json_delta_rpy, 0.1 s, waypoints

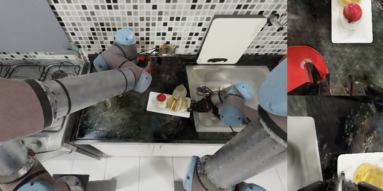R 415 -259 160, 8 49 -86, 15 85 50, 8. L 539 55 260, -1 -7 -100, -98 22 0, 34. Camera 74 -4 948, 48 1 -87, 1 -100 -1

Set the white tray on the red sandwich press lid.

{"right": {"position": {"x": 0.0, "y": 0.3, "z": 0.1}, "rotation": {"roll": -0.1, "pitch": -0.2, "yaw": 0.9}, "grip": 0.00}, "left": {"position": {"x": -17.0, "y": -19.4, "z": -33.2}, "rotation": {"roll": -8.0, "pitch": -4.6, "yaw": -28.0}}}
